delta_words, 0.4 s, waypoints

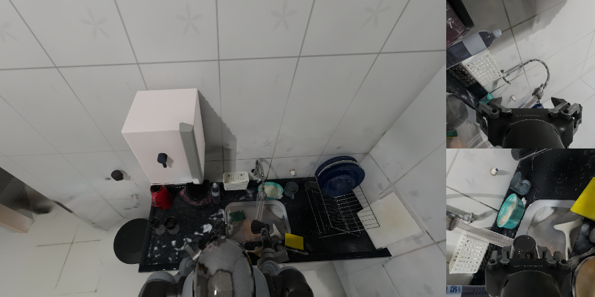R 218 1188 388, 12 56 82, 40 73 -56, 55. L -19 1135 407, 64 -24 73, 23 -84 -49, 101. Camera 1326, -2 77 64, 100 2 0

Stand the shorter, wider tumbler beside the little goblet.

R left 83 up 13 away 17 tipaway 7 ccw 6 tipleft 30 close 41 L right 0 open 1
